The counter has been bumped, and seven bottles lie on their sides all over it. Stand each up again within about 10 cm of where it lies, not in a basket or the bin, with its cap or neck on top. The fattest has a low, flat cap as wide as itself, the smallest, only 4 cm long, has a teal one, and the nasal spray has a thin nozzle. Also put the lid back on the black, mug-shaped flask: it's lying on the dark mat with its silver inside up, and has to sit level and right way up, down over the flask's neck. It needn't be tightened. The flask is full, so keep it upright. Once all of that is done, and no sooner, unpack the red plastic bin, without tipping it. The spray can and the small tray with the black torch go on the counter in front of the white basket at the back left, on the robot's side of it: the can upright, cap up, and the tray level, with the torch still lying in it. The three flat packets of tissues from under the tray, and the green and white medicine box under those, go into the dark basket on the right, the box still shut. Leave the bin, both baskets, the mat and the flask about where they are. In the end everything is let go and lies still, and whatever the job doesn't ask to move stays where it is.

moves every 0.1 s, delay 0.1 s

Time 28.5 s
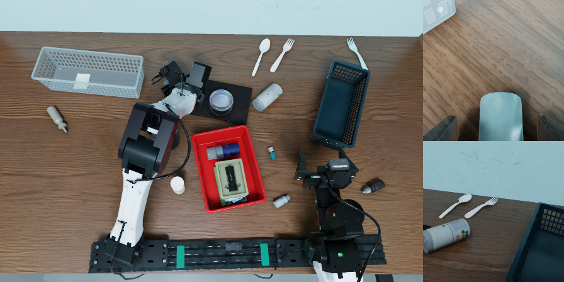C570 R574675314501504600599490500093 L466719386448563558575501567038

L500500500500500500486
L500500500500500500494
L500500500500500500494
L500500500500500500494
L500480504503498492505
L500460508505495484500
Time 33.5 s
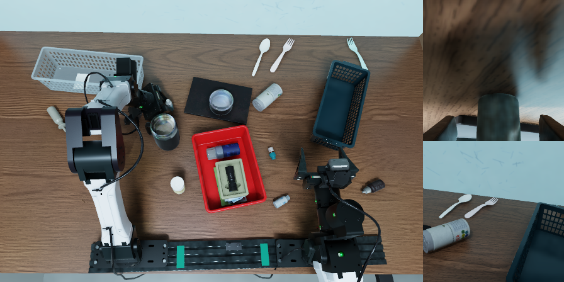C570 R574675314501504600599490500093 L468718364558579522465500594048

L500498502
L499475505504501501500
L497451509507502501500
L493443508509503503500
L489438508512503505500
L478442504514506509500
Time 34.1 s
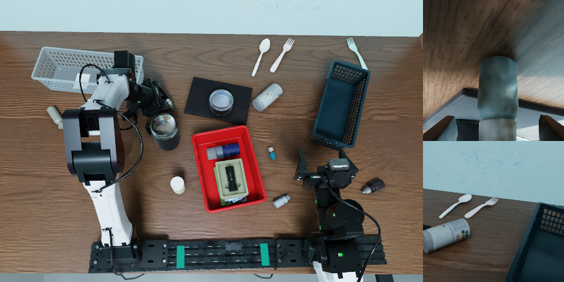C570 R574675314501504600599490500093 L469708364558579520468499595048

L469449500515509513500
L453450494519513519500
L440447490522516524500
L428450488524520531500
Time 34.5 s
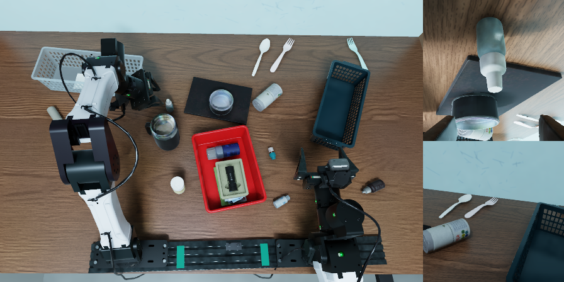C570 R574675314501504600599490500093 L462697362553582521478489597048

L421455488526524537500
L415480487523527544500
L410501485519528549500
L408514480514529552500
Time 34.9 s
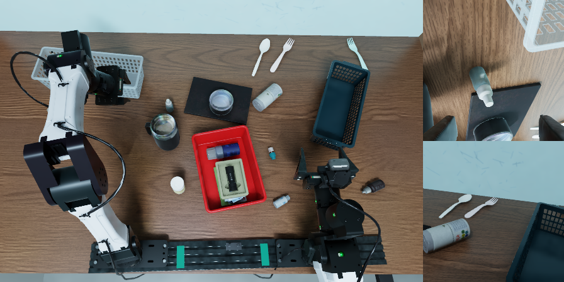C570 R574675314501504600599490500093 L440686359531589534507463593048

L408519475510528553500
L409515472507527554500
L412510469505526555500
L417509468503522554500
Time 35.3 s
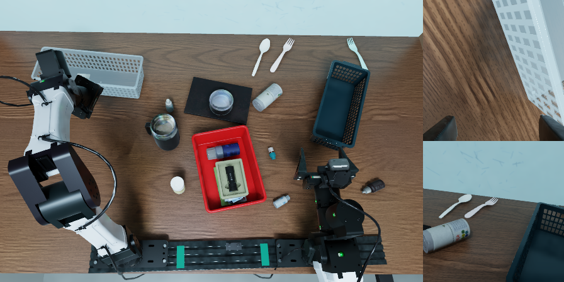C570 R574675314501504600599490500093 L413693357497589546550461578048

L422511468502518553500
L435512468499511547500
L447512467497506540500
L462515470496503529500
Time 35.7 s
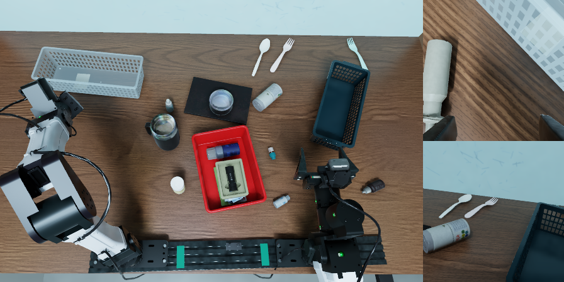C570 R574675314501504600599490500093 L391698352465573559576486563048

L471520473495500521500
L482520482497498510500
L491521489498497501500
L494515490499496499500
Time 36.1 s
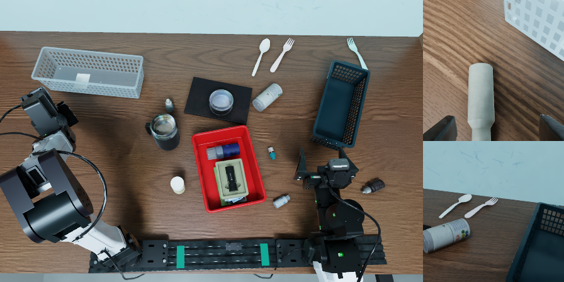C570 R574675314501504600599490500093 L384702349454564561580501560048

L494508490500496499500
L494505489500495500500
L494505489500495500500
L495505489499495500500
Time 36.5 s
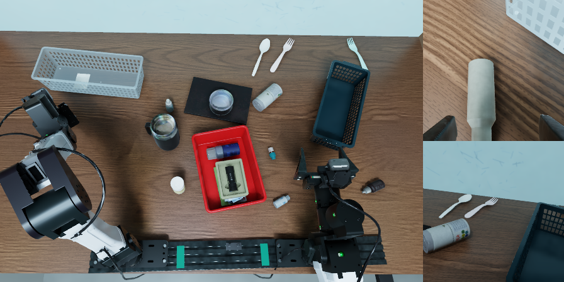C570 R574675314501504600599490500093 L383703350454565561580501560048

L495506488499496499500
L495505490499496499500
L496502493
L498499497
